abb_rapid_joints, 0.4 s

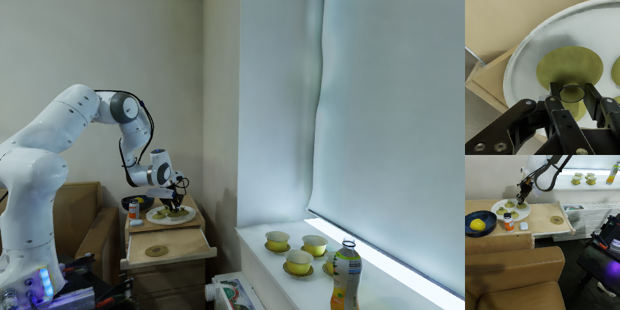R joints 15 45 4 -104 -14 171 9, 682 252 98, 34 13 -93, -34 94 1, 28. Camera -204 -847 558, 77 62 -13, 62 -78 -1
MoveAbsJ [15.1,45.0,3.7,-104.3,-14.1,170.8,9.2], vmax, fine, tool0;
g_MoveTo 28.3;

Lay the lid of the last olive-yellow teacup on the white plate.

MoveAbsJ [16.9,48.5,1.6,-102.5,-15.0,174.3,10.1], vmax, fine, tool0;
g_MoveTo 0.0;
